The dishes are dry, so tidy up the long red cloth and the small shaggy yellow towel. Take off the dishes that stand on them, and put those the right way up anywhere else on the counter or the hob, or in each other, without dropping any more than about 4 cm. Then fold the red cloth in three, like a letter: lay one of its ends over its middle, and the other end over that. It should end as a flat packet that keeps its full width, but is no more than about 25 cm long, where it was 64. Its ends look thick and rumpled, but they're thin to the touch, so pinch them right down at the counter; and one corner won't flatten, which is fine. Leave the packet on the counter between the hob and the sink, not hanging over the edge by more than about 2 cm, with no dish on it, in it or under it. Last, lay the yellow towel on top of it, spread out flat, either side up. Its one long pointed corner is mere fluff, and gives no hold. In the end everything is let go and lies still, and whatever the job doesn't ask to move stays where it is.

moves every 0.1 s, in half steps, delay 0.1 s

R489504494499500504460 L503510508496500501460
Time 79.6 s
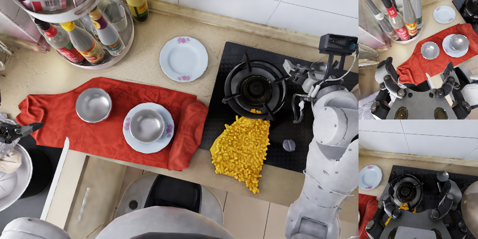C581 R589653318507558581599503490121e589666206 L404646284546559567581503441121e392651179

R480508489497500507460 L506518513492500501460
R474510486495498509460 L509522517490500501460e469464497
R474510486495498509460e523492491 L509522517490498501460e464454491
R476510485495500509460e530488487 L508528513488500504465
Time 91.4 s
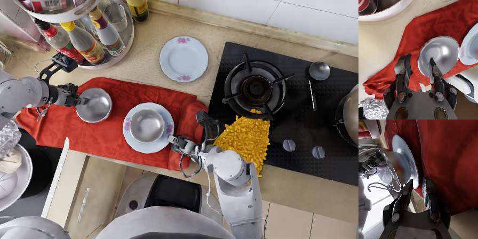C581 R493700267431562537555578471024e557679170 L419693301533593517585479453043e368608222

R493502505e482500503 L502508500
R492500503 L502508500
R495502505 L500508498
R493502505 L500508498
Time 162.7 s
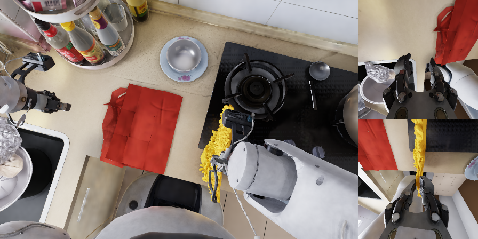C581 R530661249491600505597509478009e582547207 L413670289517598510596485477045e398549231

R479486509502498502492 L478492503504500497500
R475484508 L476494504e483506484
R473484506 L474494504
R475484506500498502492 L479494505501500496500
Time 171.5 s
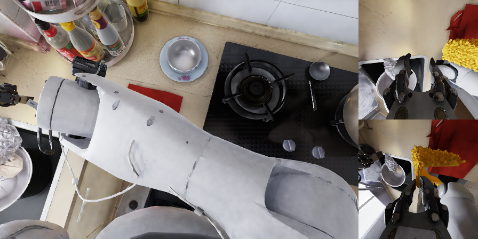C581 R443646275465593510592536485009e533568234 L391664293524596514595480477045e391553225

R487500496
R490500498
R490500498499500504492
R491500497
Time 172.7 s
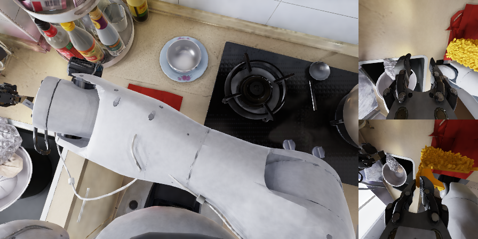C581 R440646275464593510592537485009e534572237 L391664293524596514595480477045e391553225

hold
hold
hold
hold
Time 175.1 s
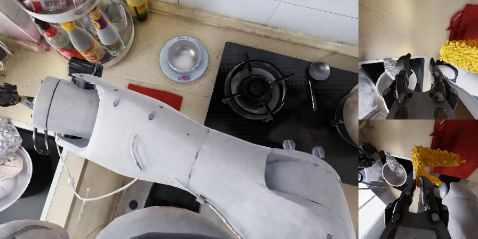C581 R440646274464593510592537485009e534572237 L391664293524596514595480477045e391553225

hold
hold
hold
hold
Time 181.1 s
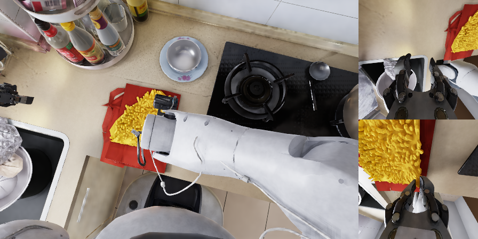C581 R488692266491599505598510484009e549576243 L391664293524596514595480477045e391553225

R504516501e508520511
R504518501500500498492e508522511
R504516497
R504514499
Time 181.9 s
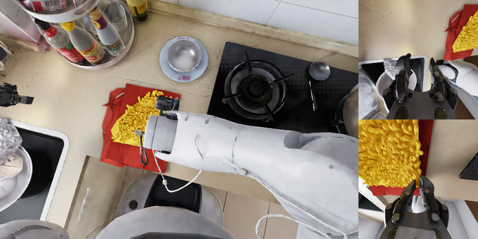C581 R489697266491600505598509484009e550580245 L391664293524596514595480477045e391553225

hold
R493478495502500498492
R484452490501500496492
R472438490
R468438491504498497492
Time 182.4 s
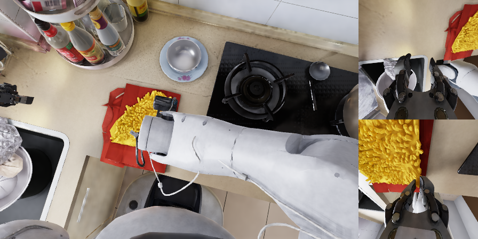C581 R488691265494600505598507483009e549577243 L391664293524596514595480477045e391553225

R464442491
R459442494504498497492
R457444496503500495492e461466471
R457444494e456464466
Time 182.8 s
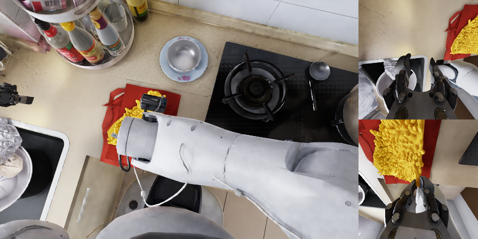C581 R481680263496600506599505484009e545571239 L391664293524596514595480477045e391553225

R476466500
R492488503
hold
hold
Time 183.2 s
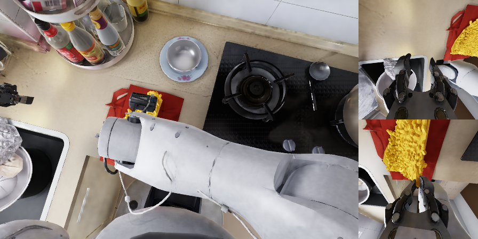C581 R476674263496600507599505484009e540567236 L391664293524596514595480477045e391553225

R481478505503500504492
R461458512505500507492
R450448516505500509492
R449450514505500509492e476482477
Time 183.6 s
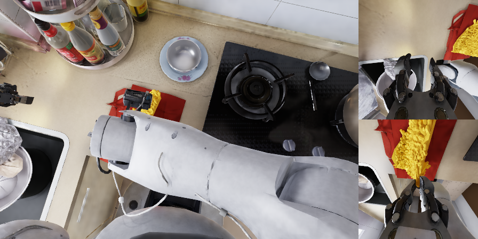C581 R472669265494599509598508484009e539566235 L391664293524596514595480477045e391553225

R448456516505500509492e470482476
R448462520505500509492
R448466518505500509492
R448466516503500510492
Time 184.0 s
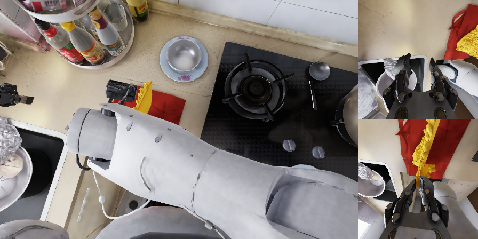C581 R462661268487598512598515484009e535564231 L391664293524596514595480477045e391553225

R467480509503500506492
R488494504
hold
hold
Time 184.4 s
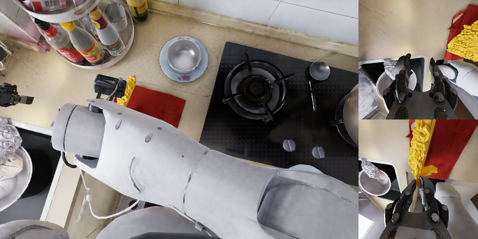C581 R457657270484598514597518484009e533564231 L391664293524596514595480477045e391553225

hold
hold
hold
hold
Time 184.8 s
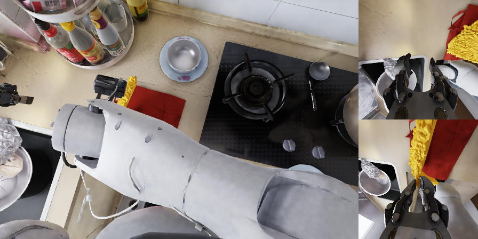C581 R457657270484598514597518484009e533564231 L391664293524596514595480477045e391553225

hold
R498498500508500497492
R498496500517502493492
R499498496521502491492
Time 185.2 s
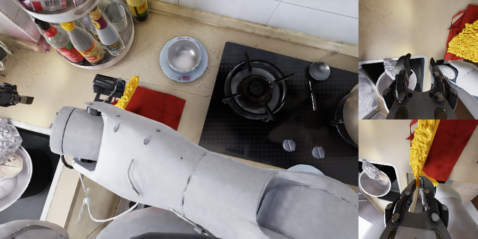C581 R456657270485597519597518484009e533564231 L391664293524596514595480477045e391553225

R499500494519502489492
R499502494509500495492
R495504491
hold
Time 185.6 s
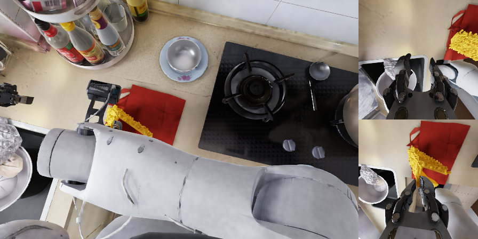C581 R456657270491595529598514485009e533566233 L391664293524596514595480477045e391553225

hold
hold
hold
hold
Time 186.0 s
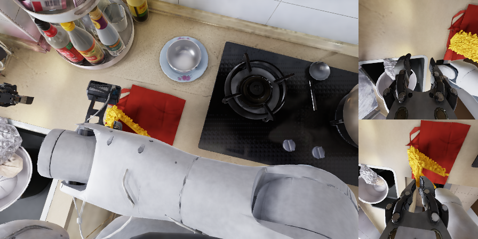C581 R456657270491595529598514485009e533566233 L391664293524596514595480477045e391553225

hold
hold
R501498508494500503492
R502498514490500503492
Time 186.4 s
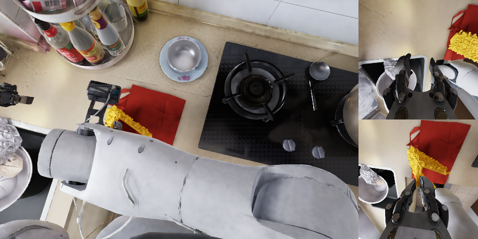C581 R456657270490595528598515485009e533566233 L391664293524596514595480477045e391553225

R505500521488500504492e499494494
R507500521488500504492e497492492
R508498525492500503492
R505498521491500505492
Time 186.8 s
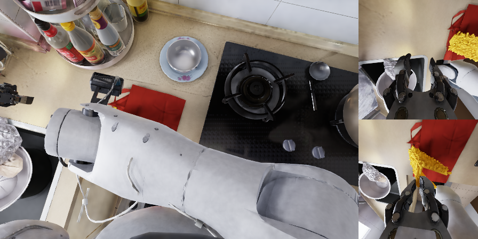C581 R456656273486597520597517485009e533566233 L391664293524596514595480477045e391553225

R505500518489500506492
R507502519489500506492e493498497
R508506515490500503492e491494491
R517510518494500499492
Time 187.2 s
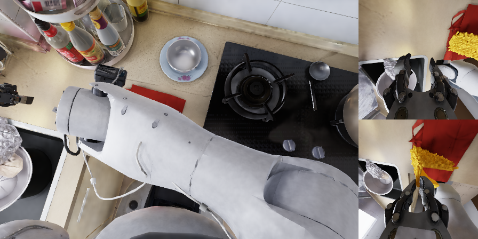C581 R456656276481598512597520484009e535568234 L391664293524596514595480477045e391553225

R517518508
R520526501
R523528489502502498492
R523528480e505488493
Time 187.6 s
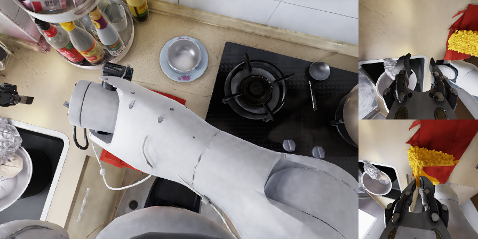C581 R459660277481598510597520484009e535568235 L391664293524596514595480477045e391553225

R522526470499500496492
R524524472
R518520471
R514516472499500496492
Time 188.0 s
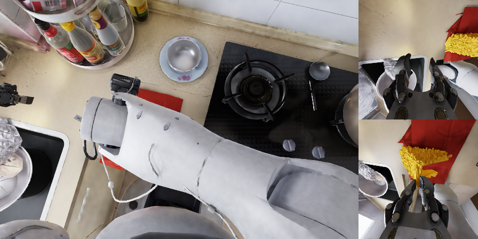C581 R463665272483598511597519483009e537566234 L391664293524596514595480477045e391553225

R511512476
R506506487
R506504489
R504504487
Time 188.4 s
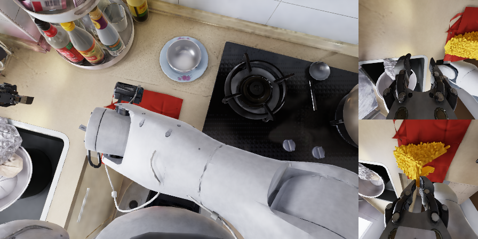C581 R465667268484598511597517483009e537565233 L391664293524596514595480477045e391553225

R506506485
R506506485
R506506487
R504504487502500498492
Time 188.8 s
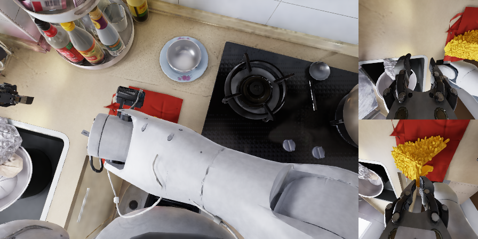C581 R466668265484598511597517483009e538564233 L391664293524596514595480477045e391553225

R503502493
Re507506507
Re507508509
R499502496
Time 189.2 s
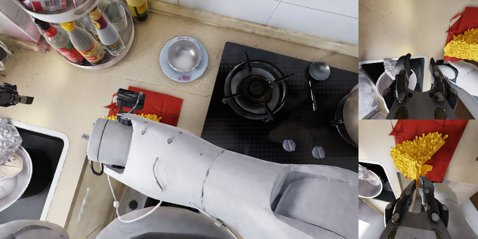C581 R466668264485598512597517483009e538564233 L391664293524596514595480477045e391553225

hold
hold
hold
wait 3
R497496507496498501492
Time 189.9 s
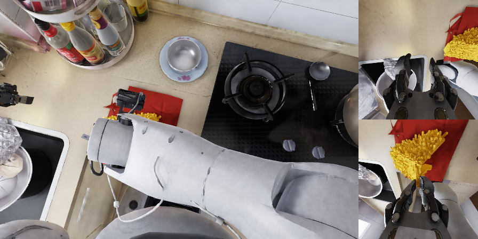C581 R466668264485598511597517483009e539565233 L391664293524596514595480477045e391553225

R494490515492498501492
R493488523490498503492
R498490525490498503492
R502494524492500501492
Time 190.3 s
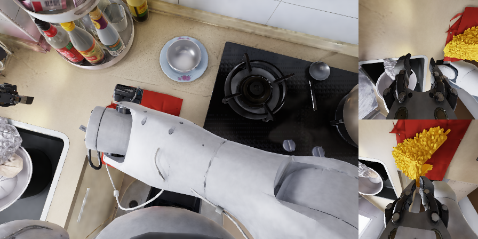C581 R465667266484599505597517485009e539567235 L391664293524596514595480477045e391553225

R502498524494502501492
R503500518494500501492
R504502516e492504501
R503502518494500501492e490504500
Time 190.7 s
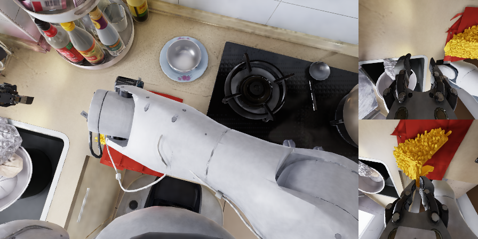C581 R465666270483599500597517485009e539569237 L391664293524596514595480477045e391553225

R503500520
R502500516498500500492
R501502506
hold
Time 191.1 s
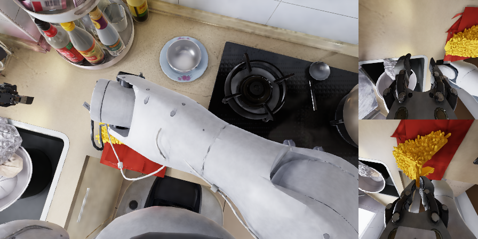C581 R466666272483599497597516485009e538570237 L391664293524596514595480477045e391553225

hold
hold
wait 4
R504490499498500500492
R508482497496500499492
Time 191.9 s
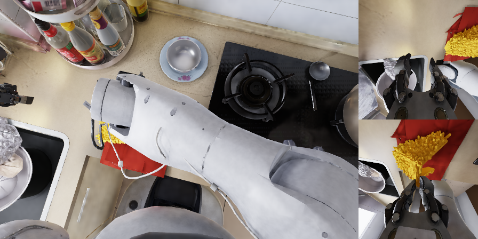C581 R466666272483598497597516485009e538570237 L391664293524596514595480477045e391553225

R514482498495500497492
R518488495495500497492
R521494495
R521498495497502496492
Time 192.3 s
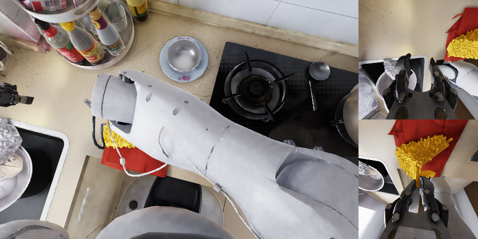C581 R468664271485599493598514485009e538569237 L391664293524596514595480477045e391553225

R518500495497500496492e497488490
R510498497e493490491
R512500498500500498492
R513500494498500498492
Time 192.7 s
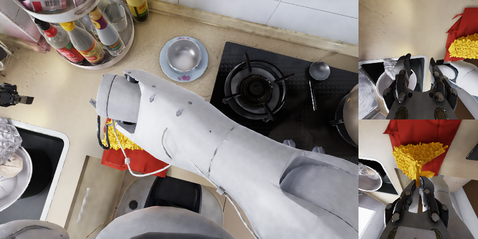C581 R471664270486599492598512484009e539567236 L391664293524596514595480477045e391553225

R515500494496500499492
R512498496
R506498499
Re493494495
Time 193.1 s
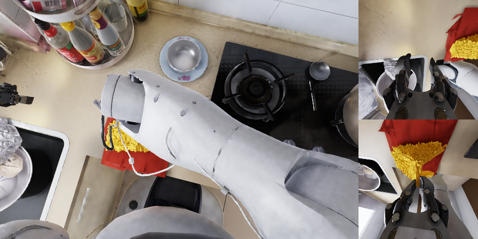C581 R473664269487599490598511484009e540567235 L391664293524596514595480477045e391553225

hold
hold
hold
hold
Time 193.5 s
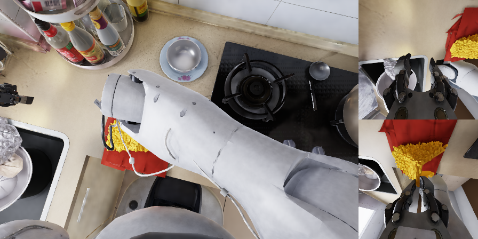C581 R474664269487599490598511484009e540566235 L391664293524596514595480477045e391553225

R507506491500500498492
R512510484
R508508489
R507506493498500500492
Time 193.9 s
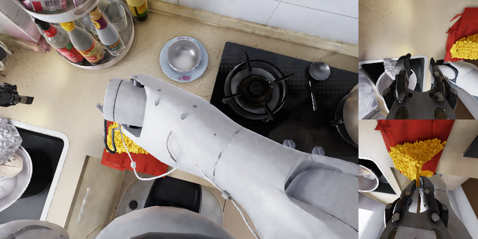C581 R475665267488599490598510484009e540566235 L391664293524596514595480477045e391553225

R507508493
R509510491
R509510491
R509510493498502500492
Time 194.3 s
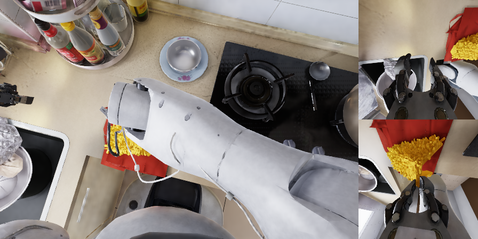C581 R476667265488599489598510484009e541565235 L391664293524596514595480477045e391553225

R509510495
R510508497
R506504497
hold
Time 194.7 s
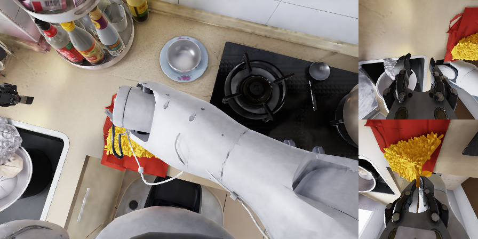C581 R478668264488599488598510484009e542565235 L391664293524596514595480477045e391553225

hold
hold
R501506492
R503512481498498500492
R506514473
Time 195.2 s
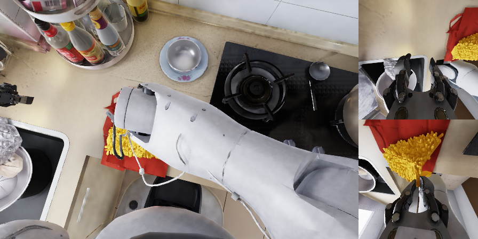C581 R478669263488599488598510483009e543565235 L391664293524596514595480477045e391553225

R504514475
R508516489502500500492
R513516506
R518518515504500497492
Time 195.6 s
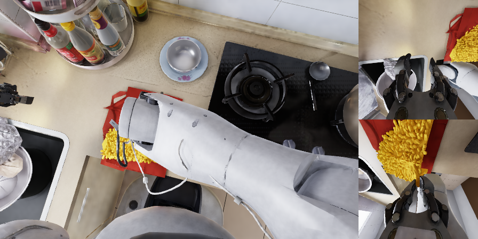C581 R480672260488599488598510484009e544565235 L391664293524596514595480477045e391553225

R519520517506500497492
R517520520
R519520519504500499492
R517520522504502499492
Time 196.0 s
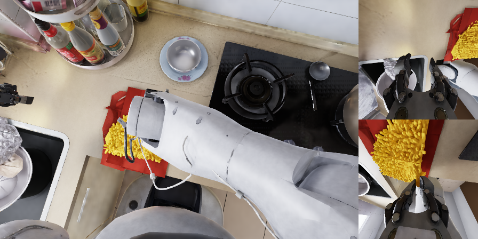C581 R484676264489599492598509485009e544566236 L391664293524596514595480477045e391553225

R517520522504502497492e517518516
R515520522504500497492e517520518
R510516515502500500492
R510512513
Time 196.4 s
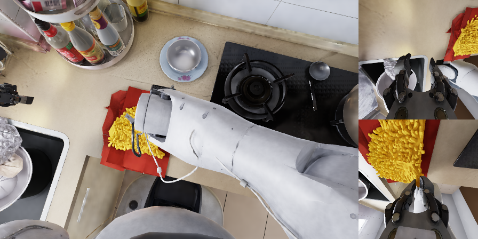C581 R487680268491599494598508485009e546569239 L391664293524596514595480477045e391553225

R507506509502502500492
R505506507
R505508507502500500492
R507510509
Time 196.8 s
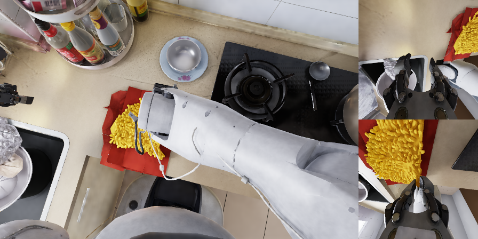C581 R489682270491600496598508484009e547570239 L391664293524596514595480477045e391553225

R508510511e511512508
R505508509502500500492e513512508
R501504504
hold
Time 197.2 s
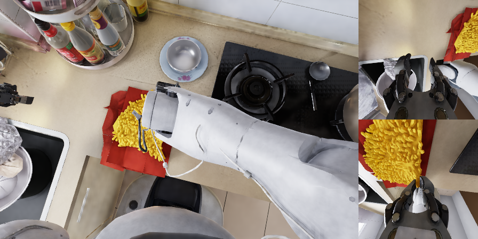C581 R490684272492600497598508484009e548572241 L391664293524596514595480477045e391553225

hold
hold
R503516495502500500492
R507532491504500499492
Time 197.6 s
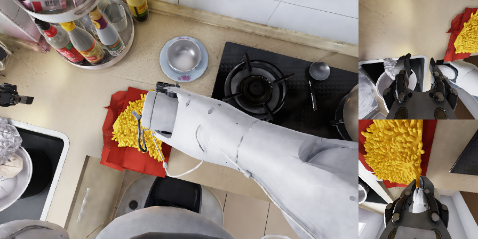C581 R490684272491600498598508484009e549572241 L391664293524596514595480477045e391553225

R510538484504500497492
R510538484504502497492
R506536485504500497492
R506534487504500497492e510524513
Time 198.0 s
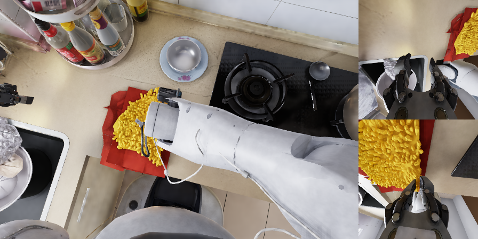C581 R491691270493600501598508484009e549575242 L391664293524596514595480477045e391553225

R504532489504500497492e512526514
R502530486504500499492
R500516490502500502538
R501506494501500504538
